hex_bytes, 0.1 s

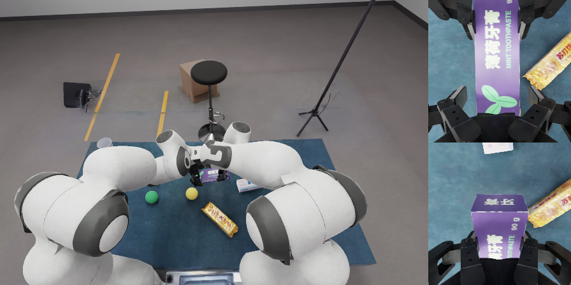R -3 897 519, -26 97 -2, 8 0 -100, 47. L -86 909 513, 34 94 2, 7 0 -100, 85. Camera 1069, -2 79 62, 100 3 0

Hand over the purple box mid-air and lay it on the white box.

800800800800800800EDB7EF800782800800800009
